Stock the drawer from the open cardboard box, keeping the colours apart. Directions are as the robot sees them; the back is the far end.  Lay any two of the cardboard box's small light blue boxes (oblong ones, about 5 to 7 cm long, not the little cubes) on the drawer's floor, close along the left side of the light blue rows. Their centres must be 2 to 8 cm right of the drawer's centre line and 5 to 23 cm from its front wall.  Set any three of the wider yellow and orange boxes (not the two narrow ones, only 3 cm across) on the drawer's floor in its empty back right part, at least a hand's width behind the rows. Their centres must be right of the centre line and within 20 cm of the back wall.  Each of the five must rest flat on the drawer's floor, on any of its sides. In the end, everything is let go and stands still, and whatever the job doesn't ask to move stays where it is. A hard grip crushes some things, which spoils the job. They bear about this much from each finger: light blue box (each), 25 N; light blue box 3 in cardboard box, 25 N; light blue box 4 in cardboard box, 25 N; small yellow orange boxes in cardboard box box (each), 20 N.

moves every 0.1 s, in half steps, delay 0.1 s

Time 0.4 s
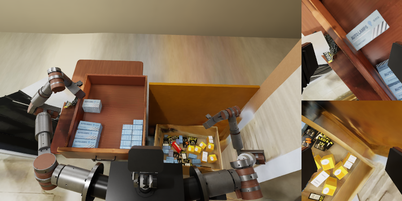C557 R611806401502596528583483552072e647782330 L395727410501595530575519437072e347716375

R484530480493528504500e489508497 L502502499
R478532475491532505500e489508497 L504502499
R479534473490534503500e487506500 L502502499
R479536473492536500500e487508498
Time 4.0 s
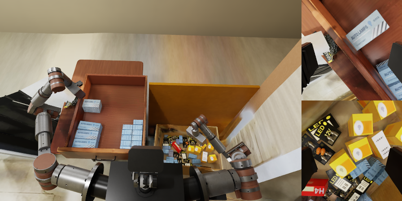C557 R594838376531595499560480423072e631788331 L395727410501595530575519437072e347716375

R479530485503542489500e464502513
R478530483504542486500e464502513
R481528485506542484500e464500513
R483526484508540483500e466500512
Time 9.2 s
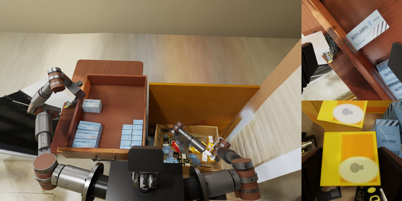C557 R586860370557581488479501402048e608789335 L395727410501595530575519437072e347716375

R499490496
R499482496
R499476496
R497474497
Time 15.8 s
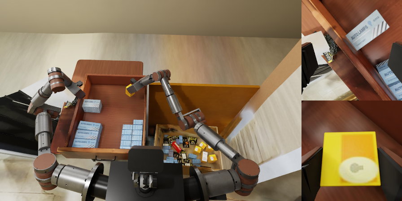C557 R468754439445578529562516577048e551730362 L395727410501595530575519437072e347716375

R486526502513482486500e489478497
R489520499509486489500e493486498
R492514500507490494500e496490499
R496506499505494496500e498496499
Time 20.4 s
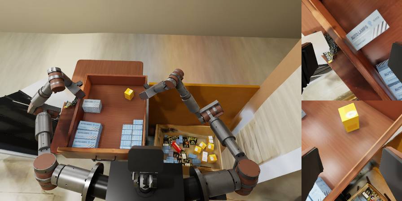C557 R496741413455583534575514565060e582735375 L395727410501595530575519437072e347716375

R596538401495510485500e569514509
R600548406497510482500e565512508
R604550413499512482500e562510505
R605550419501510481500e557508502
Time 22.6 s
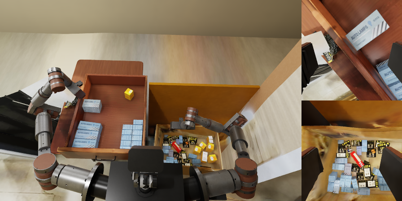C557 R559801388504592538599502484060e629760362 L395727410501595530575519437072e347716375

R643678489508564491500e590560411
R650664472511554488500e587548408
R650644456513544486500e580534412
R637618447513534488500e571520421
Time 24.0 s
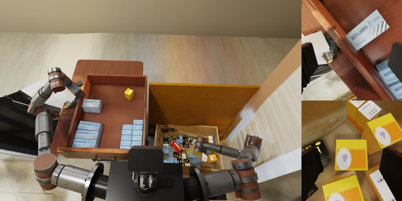C557 R609851376538583542574499433060e656773332 L395727410501595530575519437072e347716375

R501520504e496506495
R500510500e499502498
hold
hold
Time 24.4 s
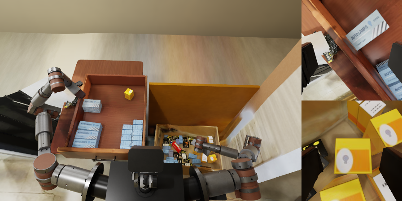C557 R610853376538583541574500433060e655773332 L395727410501595530575519437072e347716375

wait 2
R500504500
R500510500502500501500
R502518501
R504526501
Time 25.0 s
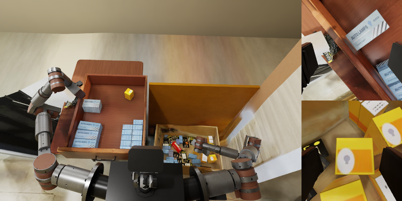C557 R609855377537582542574501433060e655774331 L395727410501595530575519437072e347716375

R503528503
R503526503
R502516501
R502510499
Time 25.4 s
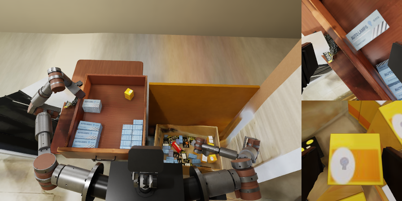C557 R610861378538582542574501433060e655775330 L395727410501595530575519437072e347716375

R502510499
R500506500500500500495
R500502500500500500495
R500500500500500500495
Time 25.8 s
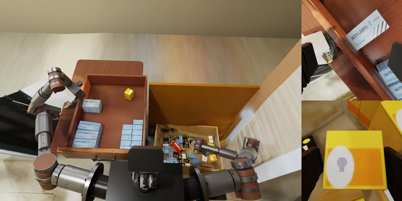C557 R610862378537582543574501433056e654776330 L395727410501595530575519437072e347716375

R500500500500500500495
R500500500500500500495
R500500500500500500495
R500500500500500500495
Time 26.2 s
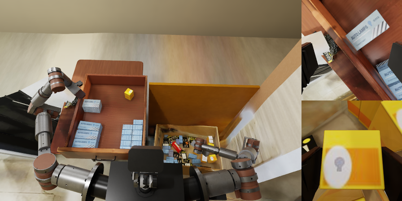C557 R610862378537582543574501433049e654776330 L395727410501595530575519437072e347716375

R500500500500500500495
R500500500500500500495
R500500500500500500495
R500500500500500500495
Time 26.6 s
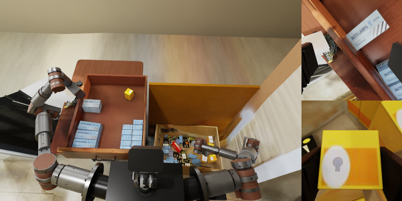C557 R610862378537582543574501433048e654775330 L395727410501595530575519437072e347716375

R500494500500500500508
R500488500
R500480500
R500474500
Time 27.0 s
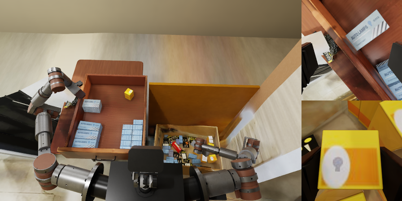C557 R610860377537583542574501433048e655775330 L395727410501595530575519437072e347716375

R501472502
R501484502
R501484502
R500476500
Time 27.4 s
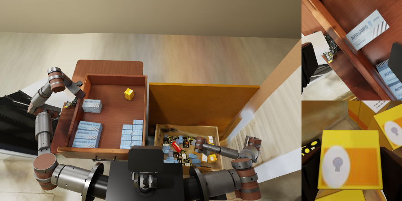C557 R610855377537583542574501433048e656773331 L395727410501595530575519437072e347716375

R501472502
R500472500
R500484500
R499484502e503486516
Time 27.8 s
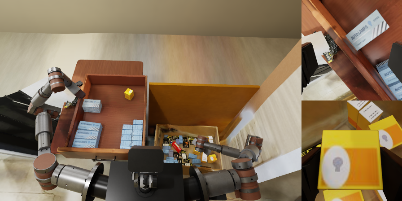C557 R610850377537583542574501433048e657771333 L395727410501595530575519437072e347716375

R500476500e504482520
R501472504
R501472502
R498484501
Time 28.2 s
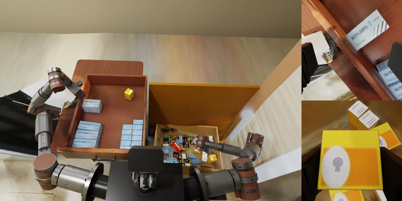C557 R610845377537583542574501433048e658769335 L395727410501595530575519437072e347716375

R499496502
hold
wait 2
R491494505498500501500e495500506
R465478515495498506500e484502515
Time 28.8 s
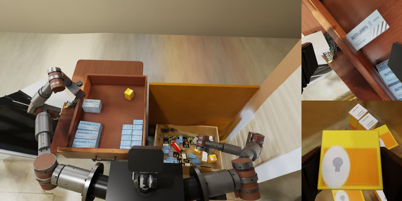C557 R610844377537583542574500433048e657768337 L395727410501595530575519437072e347716375

R429452529491492511500e469502530
R395426541488486516500e453502545
R369398545486478523500e440498557
R351370540485468527500e427490565
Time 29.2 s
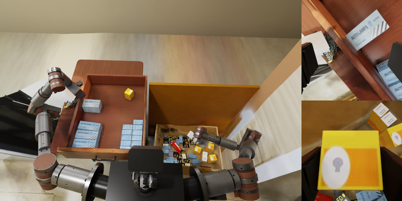C557 R589829384523590536581502442048e647768346 L395727410501595530575519437072e347716375

R344342531488458529500e417480572
R344320517492446529500e410468577
R357306503498438530500e409458575
R380302481502432527500e410450568
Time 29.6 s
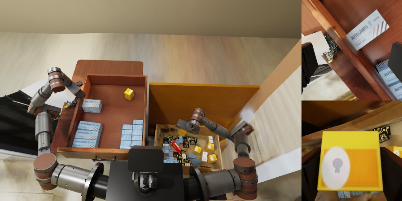C557 R557792387490595531596517478048e630762360 L395727410501595530575519437072e347716375

R402310466509430522500e412442561
R424326456514430519500e418440553
R449350453519436513500e429442542
R468382455518448511500e443448532
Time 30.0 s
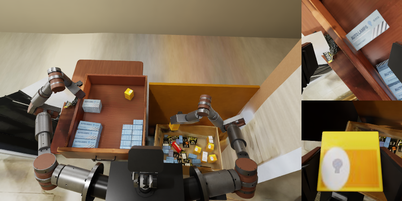C557 R540755377463589526591529531048e614751371 L395727410501595530575519437072e347716375

R481418464515460508500e460460520
R490452480509478503500e476476511
R498482494504492501500e482494503
hold
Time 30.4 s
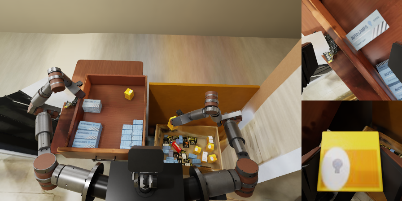C557 R537743372455586524582529550048e608744375 L395727410501595530575519437072e347716375

Re489508497
Re480512495
Re478514496
Re478514496
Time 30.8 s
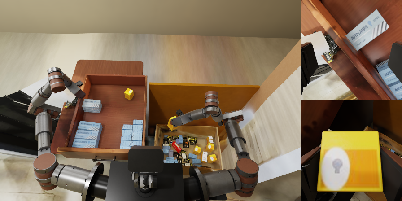C557 R538743372455586524582528550048e609743376 L395727410501595530575519437072e347716375

R494498502e496500501
R481492508499498502500e490498501
R462484513497494505500e482496501
R444478521496490507500e471494502
R429474529495488512500e465492502
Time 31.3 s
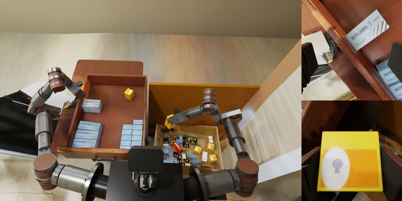C557 R530740375451585521578532553048e605742376 L395727410501595530575519437072e347716375

R416470535495488512500e459490502
R406470542497488511500e449484503
R398474549499486511500e444484500
R393480554501486510500e439482497
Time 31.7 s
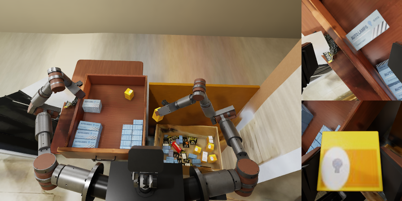C557 R510734385441580514569540560048e595739376 L395727410501595530575519437072e347716375

R390488557505488509500e438480495
R389498562506488507500e436476494
R389510562509488502500e433474491
R395524560512490499500e434472488
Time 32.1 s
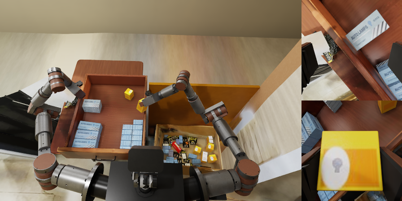C557 R485733399436576512561540568048e582735375 L395727410501595530575519437072e347716375

R402536558513490496500e437474485
R409544552517488493500e437474483
R420552547518488491500e440474480
R433556541519490488500e444474479
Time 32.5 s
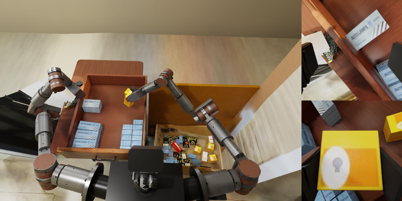C557 R465742412439577517556527578048e569729372 L395727410501595530575519437072e347716375

R444560535519490486500e448474478
R454558528518488484500e452476479
R465554523516490485500e458478479
R474548518515490487500e466484483
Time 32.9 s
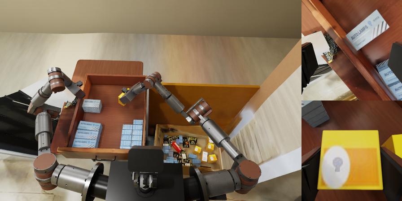C557 R455755419446581524552510585048e559724367 L395727410501595530575519437072e347716375

R481536514513492488500e475488485
R488526510510494491500e480490489
R495516504505496496500e492496494
R498506501e498500499
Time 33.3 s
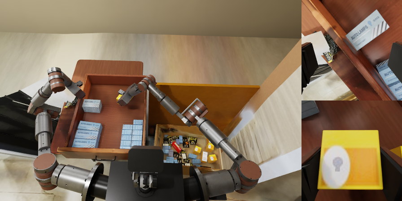C557 R453761422450582527548500588048e554722365 L395727410501595530575519437072e347716375

hold
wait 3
R500512500
R500524500
R501528498499500498500
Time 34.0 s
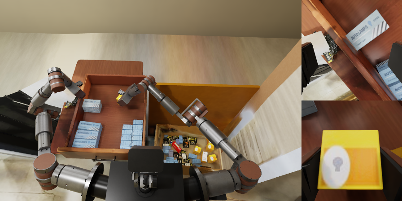C557 R452763422450582527548500588048e554723365 L395727410501595530575519437072e347716375

R501522498
R500514500
R500510500
R500508500
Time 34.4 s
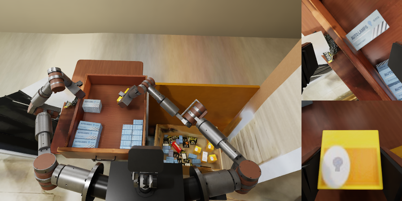C557 R453767422451583527548499588048e554725364 L395727410501595530575519437072e347716375

R500504500500500500514
R499500498500500500510e503492503
Re504490505
hold
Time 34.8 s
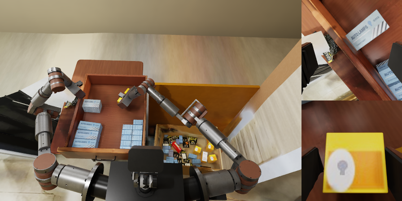C557 R452768421450583527547499588059e555725365 L395727410501595530575519437072e347716375

hold
hold
R502490499
R506478498
R508472498
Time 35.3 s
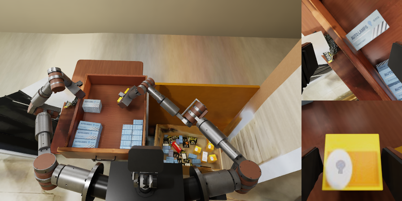C557 R453766421451583527547499588059e555724365 L395727410501595530575519437072e347716375

R508474498
R508474498
R507474496500500500505
R506474498502500499505
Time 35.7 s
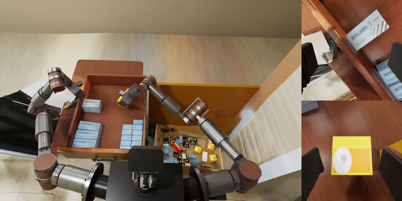C557 R455760420451583527547499588061e557722366 L395727410501595530575519437072e347716375

R502486499
hold
Re506492505
Re506492505
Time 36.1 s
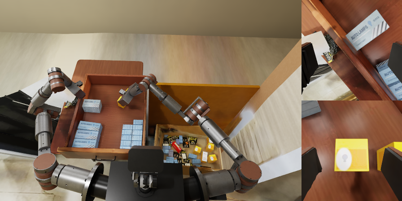C557 R455758420451583527547499588063e557721367 L395727410501595530575519437072e347716375

hold
hold
hold
R502498499e502500501
R506490498499504502500e507502504
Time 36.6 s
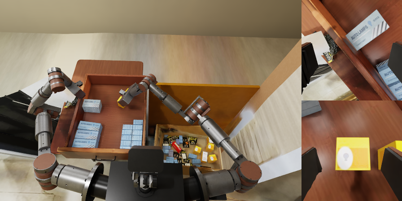C557 R455758420451583528547499588063e559721368 L395727410501595530575519437072e347716375

R512482497499506504500e515506510
R519474494499508504500e522508512
R526468490499510504500e529510514
R529464485500512506500e536512516
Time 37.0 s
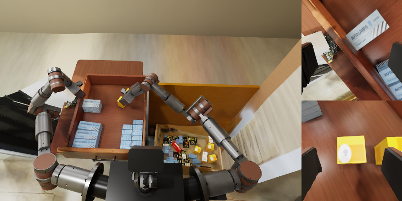C557 R459752418450581530553501585063e563722370 L395727410501595530575519437072e347716375

R539466482498514509500e543514519
R547466476500516508500e549516519
R556470469500518506500e551516518
R560474464500518508500e553516518
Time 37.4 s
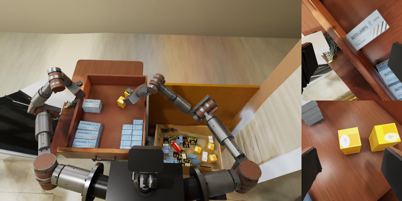C557 R469744412449578536564506577063e573725374 L395727410501595530575519437072e347716375

R566480462502516508500e557518517
R571488458502518506500e556516515
R574492453502518508500e558516512
R575498451502516508500e559516510
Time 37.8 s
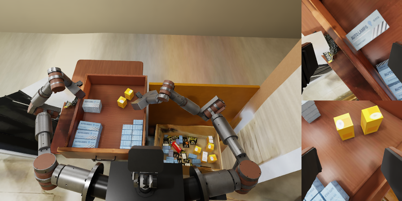C557 R484741402450575544573510567063e585728377 L395727410501595530575519437072e347716375

R578506452502516506500e557514508
R574508455502516506500e554512505
R571510456504514505500e549512504
R565512460504512505500e544512502
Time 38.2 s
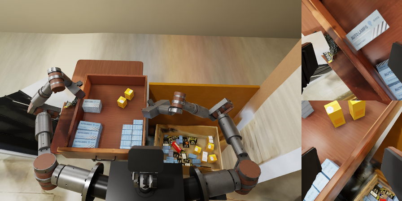C557 R500743392452572551580513558063e596731378 L395727410501595530575519437072e347716375

R557512467502510506500e540510501
R546510474502508506500e534506501
R534508482503506503500e523504500
R520506490e510502499
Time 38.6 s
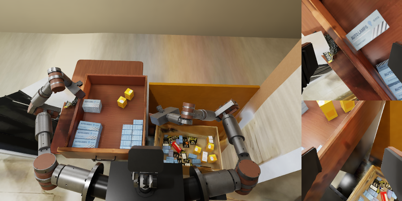C557 R510745386453569555584515553063e603733378 L395727410501595530575519437072e347716375

R505502496e504500499
hold
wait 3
R509518508496506501500e508510498
R533566528488522501500e532536488
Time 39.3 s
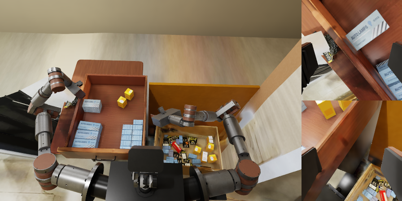C557 R512746386454569555585516551063e607736377 L395727410501595530575519437072e347716375

R568630547479540500500e564568475
R606690548474552497500e593592456
R643736531472560496500e616602434
R682764501474564489500e629598414
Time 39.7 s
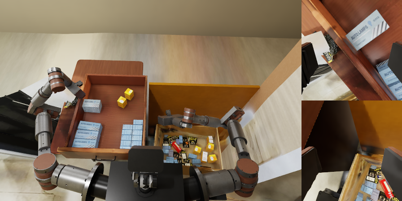C557 R533784396475579556597523512063e624750368 L395727410501595530575519437072e347716375

R708764462476562482500e629582399
R721746420480554481500e627562392
R717710394486544479500e616538393
R696664386487534479500e595520405
